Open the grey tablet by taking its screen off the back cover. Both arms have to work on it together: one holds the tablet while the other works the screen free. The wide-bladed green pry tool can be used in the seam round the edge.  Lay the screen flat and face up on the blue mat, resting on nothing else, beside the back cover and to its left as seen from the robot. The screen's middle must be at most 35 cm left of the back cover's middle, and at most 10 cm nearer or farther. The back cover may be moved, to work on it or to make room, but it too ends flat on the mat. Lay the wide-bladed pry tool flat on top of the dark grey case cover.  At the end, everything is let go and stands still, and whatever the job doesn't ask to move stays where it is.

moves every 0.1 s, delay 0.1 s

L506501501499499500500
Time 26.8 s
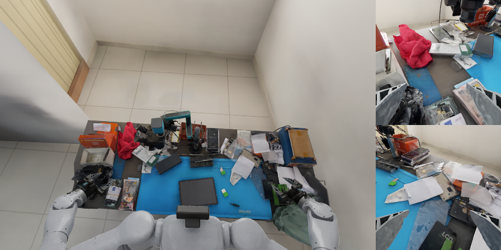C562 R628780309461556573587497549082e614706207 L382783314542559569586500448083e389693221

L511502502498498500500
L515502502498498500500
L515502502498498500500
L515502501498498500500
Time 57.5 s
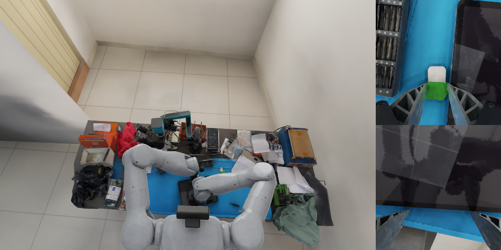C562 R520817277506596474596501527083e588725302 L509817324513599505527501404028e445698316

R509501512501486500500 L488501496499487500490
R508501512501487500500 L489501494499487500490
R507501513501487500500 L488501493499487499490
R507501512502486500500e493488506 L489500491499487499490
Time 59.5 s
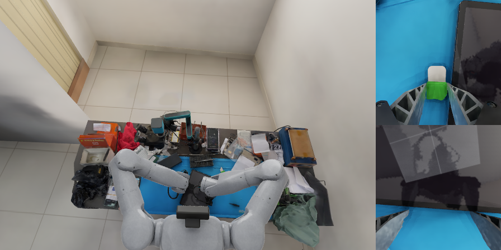C562 R538818294513599496526500596083e594709301 L492818308502599514597502474028e428708312

R507499511501487504500e496471503 L512499484499488498490e503517500
R507498514501486503500 L513499485499487498490
R506498514501486504500 L513499486500487498490
R507499510501492503500e488473504 L516499492500494498490
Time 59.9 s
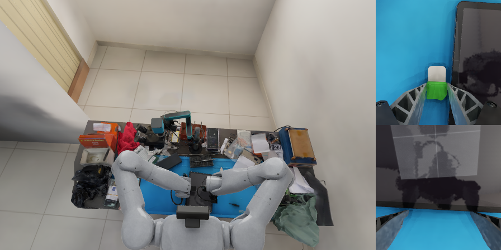C562 R542818298509600498507501600083e594701301 L494818303499599514600502494028e429713312

R508499505e487476505 L517499498
R509498503 L517499502
R509498501 L516499501
R509499500 L516499501
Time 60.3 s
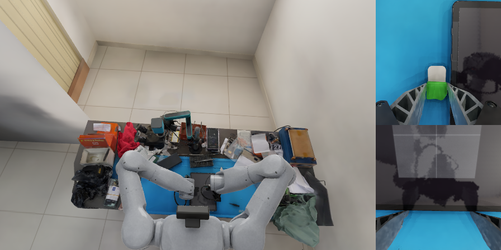C562 R546818300507600500503500600083e591693301 L499818301499599513600501497028e433715313

R509499500e494487501 L516499501
R504499500e490488503 L511499501
R503499501 L510499501
R504500500 L511499501
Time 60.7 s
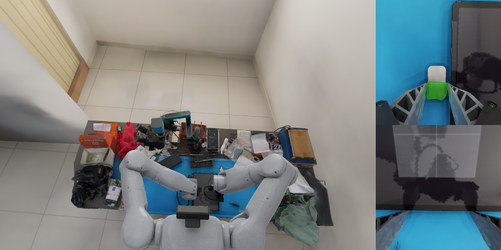C562 R549817300507600499503500600083e591690301 L502818301499599513600501497028e436716314

R505500500 L507499501501508499490
R505499499 L502499501501516499490
R502499500500500508500e508491492 L497499501500519499490e493492499
R500500500500500514500e517490485 L494499501500519499490e491491498
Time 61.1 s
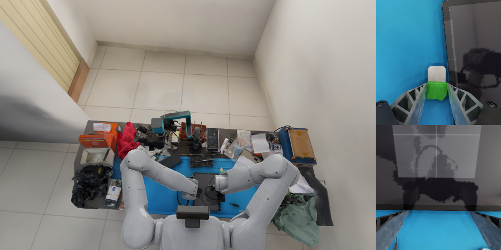C562 R551817300504600500502500600083e592688299 L504818301502599513598500482028e437715314

R503499500500501509500 L496499502500510500490
R503500500500502509500 L496499502501510500490
R500500500500501512500 L496500501501514500490
R504500501500501509500 L495500501500511500490
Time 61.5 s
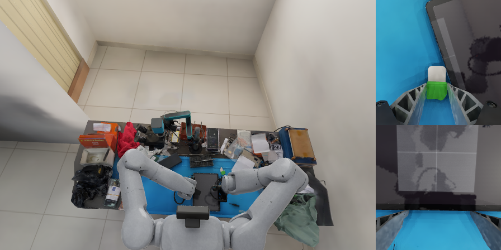C562 R550817299487599500502500600083e598686294 L502817301506599513593500462028e435712314

R504500502500501509500 L496500502500510500490
R502500502500501510500 L496499502501511500490
R504501502500501510500 L495499501501512500490
R503501501500501506500 L497500501500508500490
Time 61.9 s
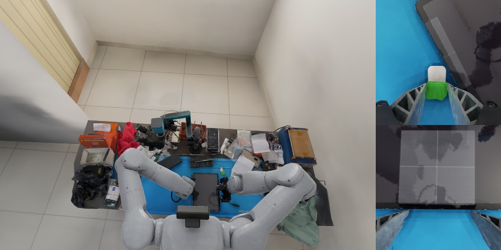C562 R550817299472596500502500600083e603687289 L501817301508599512585500447028e434709314

R504501501500501506500 L497500502500507501490
R501500501500500510500 L497500502500510500490
R504501502500501510500 L496500503501512500490
R504501502500501506500 L496500502501507500490
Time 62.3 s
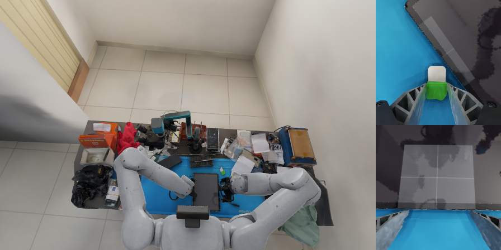C562 R550817300460592500502500600083e607688285 L500817301509599510577499436028e433707314

R504501500500501509500 L497499501500510500490
R502501500500500515500 L497499501500517500490
R505503500500501516500 L497499502501519501490
R505503500500502516500 L498500502500519501490
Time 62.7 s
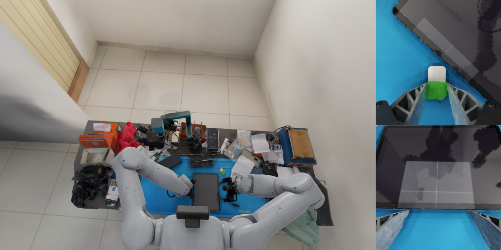C562 R550817300444583501501500600083e611692281 L499817301511599508563499422028e433704314

R504504498499501516500 L500500501500519500490
R504504499499501517500e504522500 L499500503501518500490
R504504499499501516500 L499500502501518500490
R505505498499501516500 L499500503501519501490
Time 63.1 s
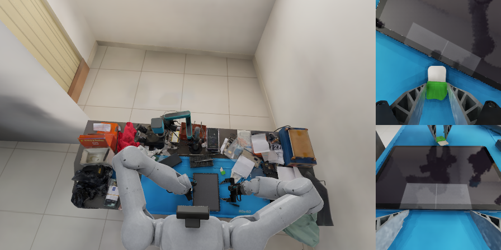C562 R550816300425566502502499600083e614700278 L499817300513599505539499408028e434700314

R504505498499500509500 L499500502500519501490
R504507496 L500500503500519500490e503495500
R500502499e504504493 L499500503501519500490e503495500
Re505504492 L499500502501518500490
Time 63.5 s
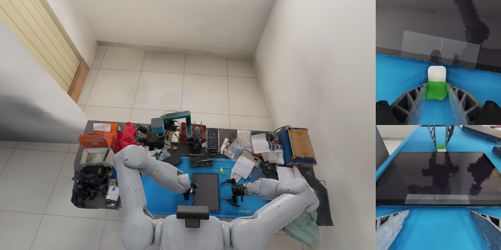C562 R550817300418557502502500600083e614706279 L499817300514599501511499401028e436698314

R502502500 L499500502501510501490
R502502500 L499500503
hold
hold
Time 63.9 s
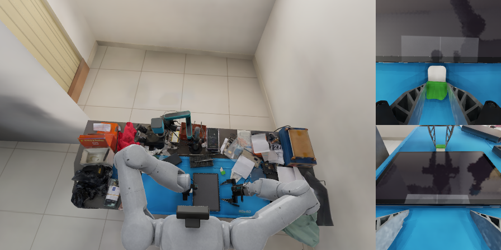C562 R551818300418557502502500600083e615707278 L499817300514599500498500400028e438696314

hold
hold
hold
hold
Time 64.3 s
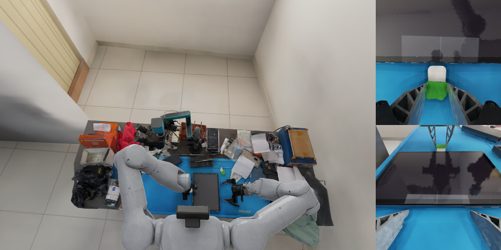C562 R551818300418557502503500600083e615707277 L498817301514599500498500400028e438696314

L499502500
R501501500 L499504499
L501504498
Re504502493 L504503498
Re504502492 L506502499
L507501499
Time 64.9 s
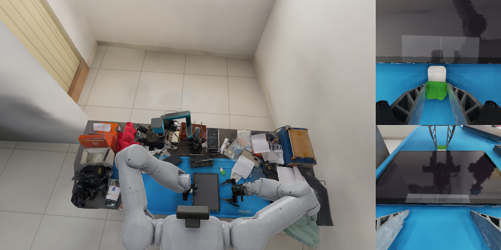C562 R551818300418557502502500600083e616707276 L499818301513599500499500400028e439697315

L505501499
L506501499
L505500499
L505500499
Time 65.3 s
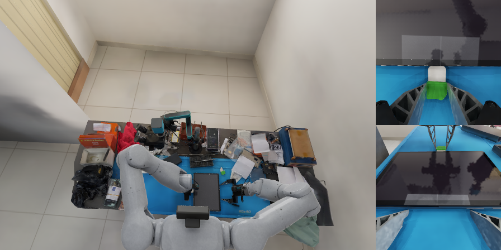C562 R551818300418557502503500600083e616708276 L501818301513599500499500400028e440697315

Re504502493 L504500499
Re504502492 L504499499
L504499499
L504498499
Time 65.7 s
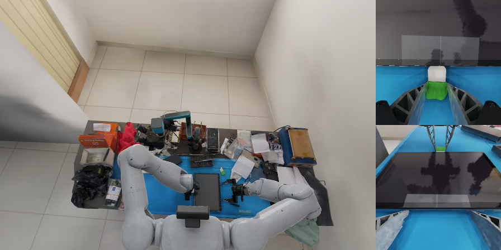C562 R551818300418557502503500600083e617708274 L501818301513599500499500400028e441698315

L504498500
L504498500
L505497500
L505497500
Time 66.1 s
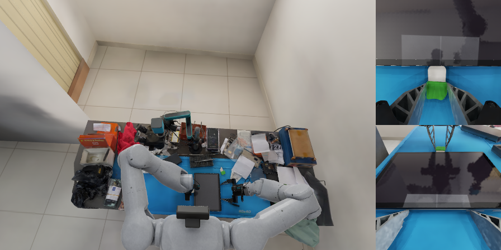C562 R551818300418557502503500600083e617708274 L501818300513599500499500400028e441698315

L506497500
L504498499
Re503502494 L505498499
Re503502494 L506498500
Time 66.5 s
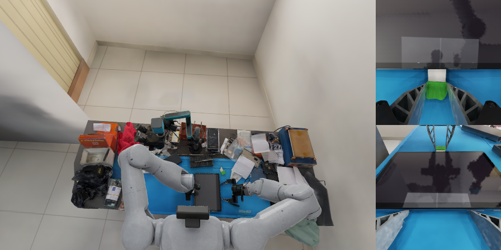C562 R551818300418557502502500600083e617709274 L503817300513599500499500400028e442697315

L506499500
L505499500
L504500500
L503500500
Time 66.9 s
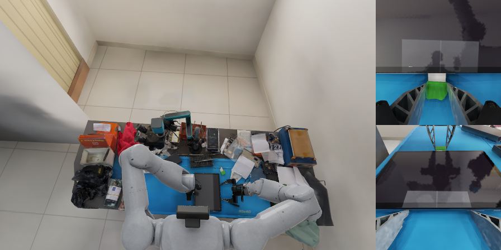C562 R551818300418557502502500600083e617709272 L504817300513599500499500400028e442697315

L502499499
L502499499
L502499500
L502499500
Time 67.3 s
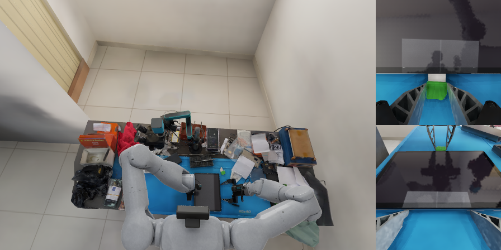C562 R551818300418557502503500600083e618709272 L504817300513599500499500400028e443698315

L502499499
hold
R501500500500501500500 L503500499493500500490
R502500501 L505500499485501500490
R502500501 L505499504484500499490
L505499505484499499490
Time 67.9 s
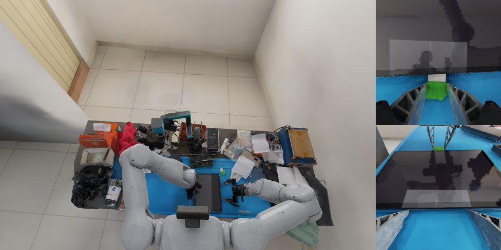C562 R551818300418557502503500600083e618709272 L505817299512598485498485401028e443697316

L503499504485499500490
L499501505486500501490
L501501504500500501490
L503502504513499501490
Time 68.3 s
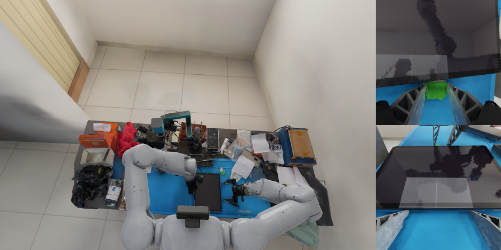C562 R551818300418557502503500600083e618709272 L507816300513594467498467406028e445699316

L502499496509501500490
L503499495507501500490
Re502502495 L503500499509500500490
Re502502495 L503499497509500500490
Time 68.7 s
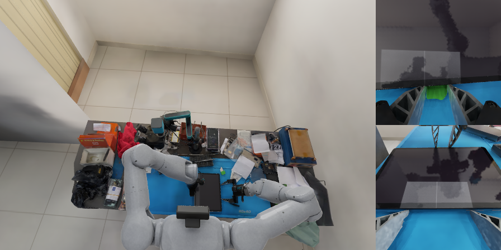C562 R551818300418557503503500600083e618709272 L508816301513597482498482402028e445698316

R500500500 L502500497507500500490
R499501499 L501500497507500501490
L502501497508500501490
L502501495507501500490
